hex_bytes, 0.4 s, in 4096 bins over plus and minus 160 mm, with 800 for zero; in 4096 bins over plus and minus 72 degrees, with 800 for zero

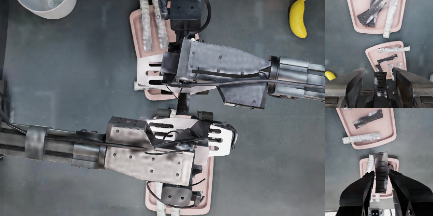R 18 673 76, 1 100 0, 100 -1 -2, 21. L 17 682 20, 2 95 31, -100 -1 9, 46. Camera 854, -3 100 5, 100 3 0

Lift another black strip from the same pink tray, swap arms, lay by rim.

806801801800800800C6B7F88068017FA800807C7B
